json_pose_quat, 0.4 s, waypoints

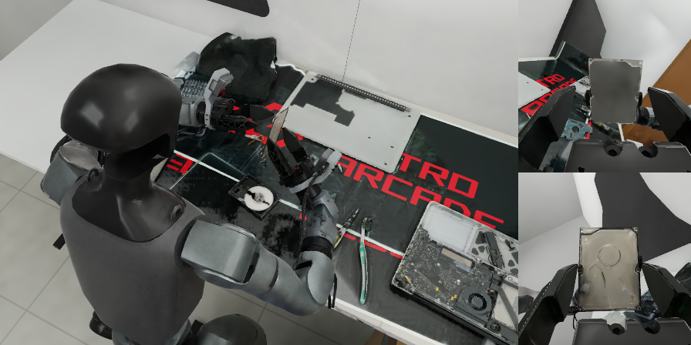R 296 -83 189, 33 75 58, 86 1 -51, 71. L 310 -37 205, 14 -96 22, -87 -1 50, 81. Camera -205 -305 864, 50 26 -82, 47 -88 0
{"right": {"position": [0.296, -0.083, 0.189], "rotation": [0.702, -0.447, -0.108, -0.543], "gripper": 0.071}, "left": {"position": [0.310, -0.037, 0.205], "rotation": [0.650, 0.563, -0.266, 0.435], "gripper": 0.081}}

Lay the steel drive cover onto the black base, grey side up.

{"right": {"gripper": 0.061}, "left": {"position": [0.306, -0.066, 0.209], "rotation": [0.647, 0.569, -0.277, 0.425], "gripper": 0.082}}
